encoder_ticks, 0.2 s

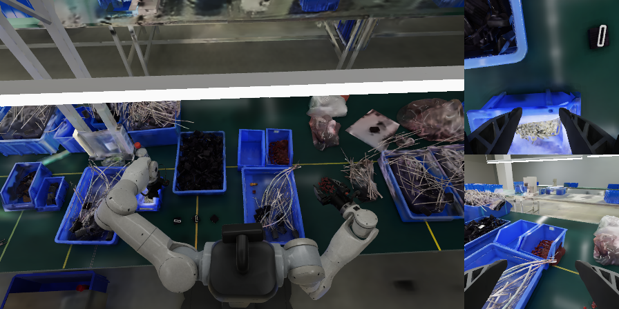R joints -97 -73 149 -119 -1 40 82, 359 -401 275, 88 37 -28, 39 -92 1, 82. L joints 142 43 -104 -80 -36 -4 -53, 432 409 118, 0 0 -100, -99 14 0, 45. Camera -157 36 1321, 56 -2 -83, -4 -100 -1
943,1216,3749,695,2042,2502,2984,82,3662,2537,865,1134,1638,2000,1441,45

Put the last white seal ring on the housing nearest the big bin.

943,1216,3749,695,2042,2502,2984,82,3708,2540,846,1213,1641,1946,1428,45
